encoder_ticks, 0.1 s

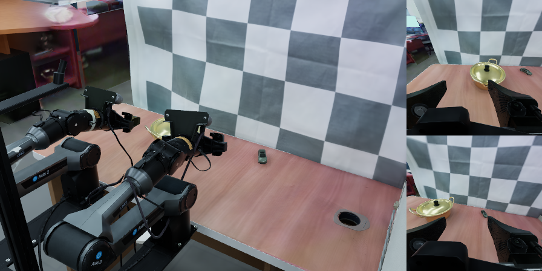R joints 0 5 -5 17 22 -23, 180 -120 175, 95 17 -27, 20 -98 9, 87. L joints 2 5 -3 0 22 0, 182 165 153, 94 5 -34, 6 -100 2, 87. Camera -562 -602 666, 73 48 -48, 55 -83 1
2045,2102,1992,2243,2300,1790,87,2074,2110,2013,2045,2298,2047,87

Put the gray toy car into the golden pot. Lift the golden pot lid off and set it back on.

2046,2314,1841,2231,2357,1750,79,2070,2282,1880,2049,2373,2063,79
